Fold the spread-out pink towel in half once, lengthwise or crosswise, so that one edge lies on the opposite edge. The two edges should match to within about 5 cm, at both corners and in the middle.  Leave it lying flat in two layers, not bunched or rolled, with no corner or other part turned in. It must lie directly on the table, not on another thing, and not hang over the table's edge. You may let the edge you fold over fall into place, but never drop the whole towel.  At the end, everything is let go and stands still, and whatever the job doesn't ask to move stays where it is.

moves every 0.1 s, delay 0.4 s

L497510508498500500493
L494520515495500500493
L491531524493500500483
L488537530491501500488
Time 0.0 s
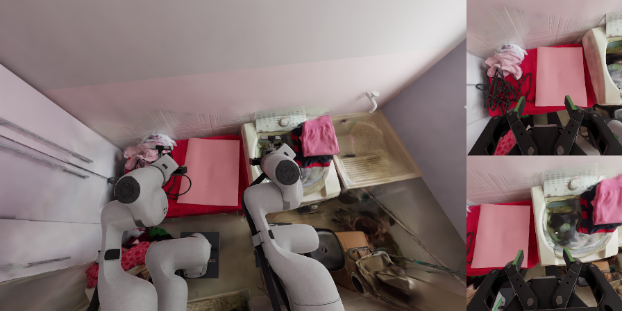C565 R539686329499587549600500502091e559643179 L431683317498586550600502500091e448642167

L486539532491501500491
L485539533490502501488
L485537534490502501488
L485535535491502501489
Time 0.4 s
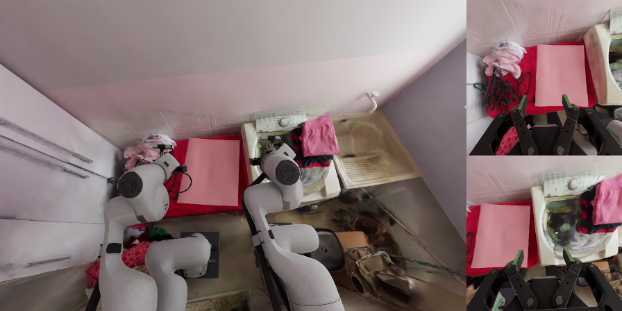C565 R539686329499587549600500502091e559643179 L431690320499589546600501501072e447637172

L485536535491502501486
L486537535491502501489
L488536533491502501488
L489537533491503501486
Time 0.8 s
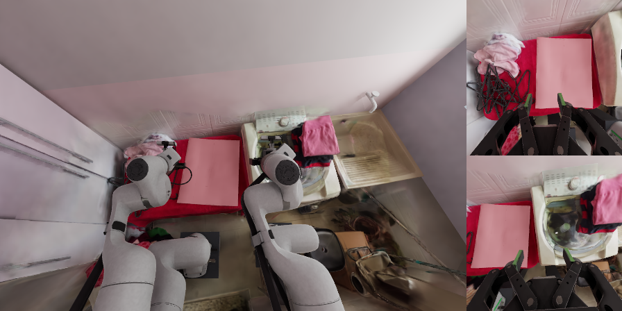C565 R539686329499587549600500502091e559643179 L427703328499593537600501500060e445626187

L490538533491503501492
L490538532491503500494
L491540532491502500500
L491541532491502500500
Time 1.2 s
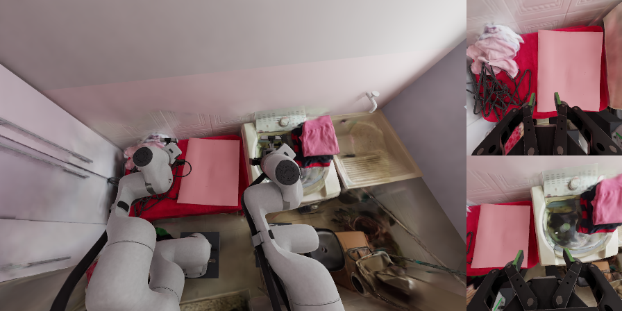C565 R539686329499587549600500502091e559643179 L424715335499596529600501500046e444619204

L492541531492502500500
L493543530492502499500
L494544528492502499500
L495543527492502499500
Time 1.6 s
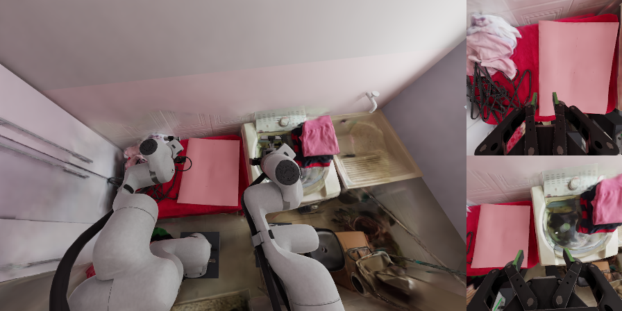C565 R539686329499587549600500502091e559643179 L421727341499598519600501499040e442616222

L496544525492502499500
L496544524492502499500
L497542522493502499500
L497532519495502499500
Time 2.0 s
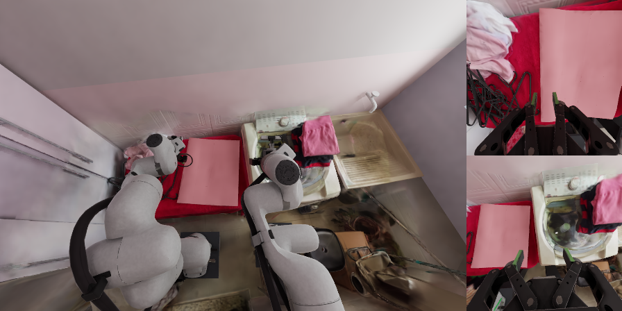C565 R539686329499587549600500502091e559643179 L418740346499599510600501498040e440616239

L499527516497502499500
L500522513
L501518511
L502515509
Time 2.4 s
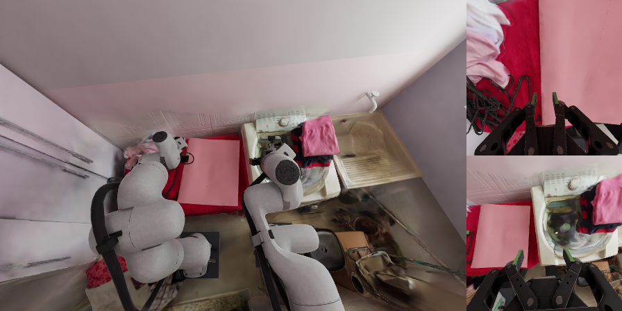C565 R539686329499587549600500502091e559643179 L417753350499600501600501498040e440620254

L502512509
L503510508
L503509508
L503508508
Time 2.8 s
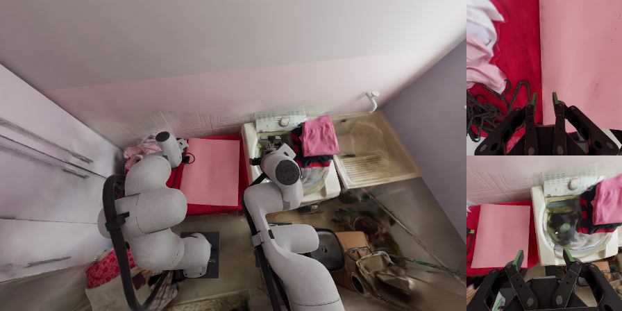C565 R539686329499587549600500502091e559643179 L416760351499600499600501497040e440622261

L503508508
L503507508
L504504507
L504501507
